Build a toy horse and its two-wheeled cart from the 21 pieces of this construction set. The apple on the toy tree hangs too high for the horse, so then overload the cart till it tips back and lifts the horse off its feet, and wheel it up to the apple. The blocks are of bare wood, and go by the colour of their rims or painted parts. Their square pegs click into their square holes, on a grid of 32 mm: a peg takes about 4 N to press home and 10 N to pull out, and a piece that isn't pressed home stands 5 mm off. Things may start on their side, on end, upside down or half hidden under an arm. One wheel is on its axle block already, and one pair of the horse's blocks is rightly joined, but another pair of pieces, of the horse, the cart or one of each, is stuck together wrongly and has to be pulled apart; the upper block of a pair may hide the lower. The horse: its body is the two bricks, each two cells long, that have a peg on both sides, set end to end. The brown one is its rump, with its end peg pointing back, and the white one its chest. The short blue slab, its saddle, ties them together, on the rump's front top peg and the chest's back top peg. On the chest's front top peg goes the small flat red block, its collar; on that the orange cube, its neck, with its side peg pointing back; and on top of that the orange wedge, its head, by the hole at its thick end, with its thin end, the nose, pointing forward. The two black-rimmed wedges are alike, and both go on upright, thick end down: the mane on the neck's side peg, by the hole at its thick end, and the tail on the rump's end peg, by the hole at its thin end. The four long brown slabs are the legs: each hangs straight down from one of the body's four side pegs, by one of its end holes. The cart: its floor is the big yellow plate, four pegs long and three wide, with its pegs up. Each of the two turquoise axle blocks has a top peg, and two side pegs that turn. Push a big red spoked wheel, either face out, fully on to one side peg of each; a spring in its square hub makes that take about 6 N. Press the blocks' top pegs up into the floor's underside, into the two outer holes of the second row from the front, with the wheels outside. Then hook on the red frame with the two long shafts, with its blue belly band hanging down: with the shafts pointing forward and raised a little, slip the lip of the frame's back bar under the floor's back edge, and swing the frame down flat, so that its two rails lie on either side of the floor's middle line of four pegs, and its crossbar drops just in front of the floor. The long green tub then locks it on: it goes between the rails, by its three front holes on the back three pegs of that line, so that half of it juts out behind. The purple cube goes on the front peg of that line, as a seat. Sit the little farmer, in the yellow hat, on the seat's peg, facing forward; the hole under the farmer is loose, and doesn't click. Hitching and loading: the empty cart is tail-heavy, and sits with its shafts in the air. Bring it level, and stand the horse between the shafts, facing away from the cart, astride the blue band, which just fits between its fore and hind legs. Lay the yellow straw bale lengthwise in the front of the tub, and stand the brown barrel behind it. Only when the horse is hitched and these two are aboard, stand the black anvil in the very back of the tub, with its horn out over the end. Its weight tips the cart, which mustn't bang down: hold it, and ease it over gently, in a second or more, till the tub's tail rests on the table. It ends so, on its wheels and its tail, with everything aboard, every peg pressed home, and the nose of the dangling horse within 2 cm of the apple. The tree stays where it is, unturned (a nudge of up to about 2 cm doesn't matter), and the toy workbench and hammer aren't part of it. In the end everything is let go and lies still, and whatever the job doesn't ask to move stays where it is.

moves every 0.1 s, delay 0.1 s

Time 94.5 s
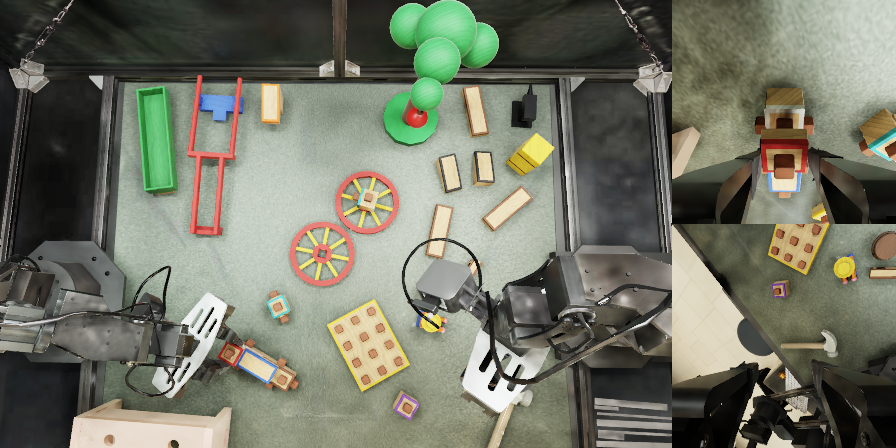C581 R543648227491591459440463430043 L457701228528594483451499413031

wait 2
L499498500
L499494501
L499494500
L501496500
L502499500
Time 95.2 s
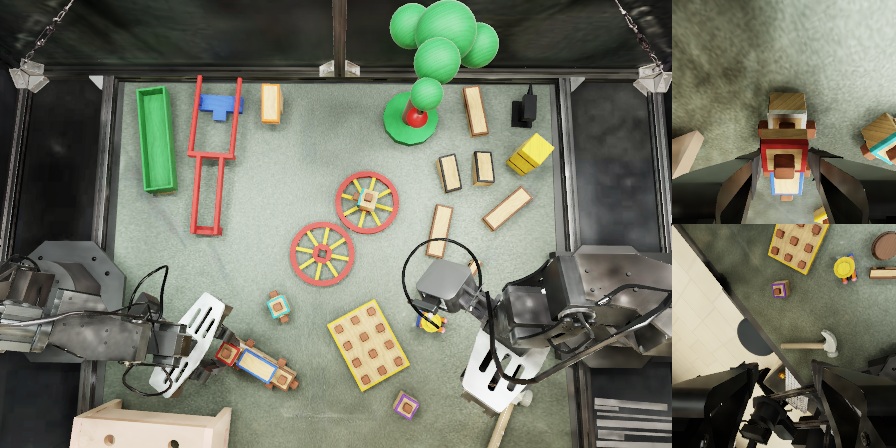C581 R543648227491591459440463430043 L456700228527595483451499413031

L502501500
L501503500
L501502500
hold
